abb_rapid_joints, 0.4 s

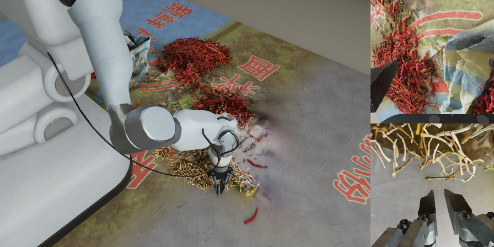R joints -85 42 25 80 -34 -27 -57, 168 -537 21, -10 -16 -98, 86 -52 -1, 14. L joints 45 -17 31 -108 30 -3 23, 379 218 202, 39 -43 -81, -65 49 -58, 101. Camera -344 -845 990, 51 48 -72, 69 -73 0
T_ROB_R: MoveAbsJ [-85.0,42.4,24.8,79.8,-34.2,-27.0,-57.5], vmax, fine, tool0;
T_ROB_R: g_MoveTo 13.8;
T_ROB_L: MoveAbsJ [45.0,-16.8,30.6,-108.3,29.9,-2.9,23.1], vmax, fine, tool0;
T_ROB_L: g_MoveTo 101.0;

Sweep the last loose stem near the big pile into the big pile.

T_ROB_R: MoveAbsJ [-85.6,42.0,25.4,80.3,-34.1,-27.0,-57.7], vmax, fine, tool0;
T_ROB_R: g_MoveTo 14.4;
T_ROB_L: g_MoveTo 101.4;
